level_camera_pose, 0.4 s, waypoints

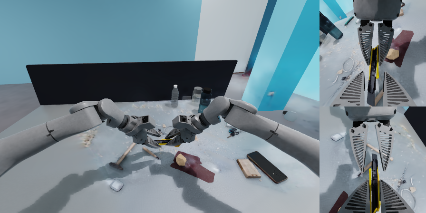R 39 505 493, -58 77 27, -1 -34 94, 28. L -11 496 486, 57 76 32, 6 34 -94, 53. Base. Camera 607, 0 51 86, 100 1 0
R510626373442577527499466594028 L497624372557576532506534406053 B500500500

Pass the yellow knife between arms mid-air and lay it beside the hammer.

R510626373442577527499466594022 L498626373557576532507534406054
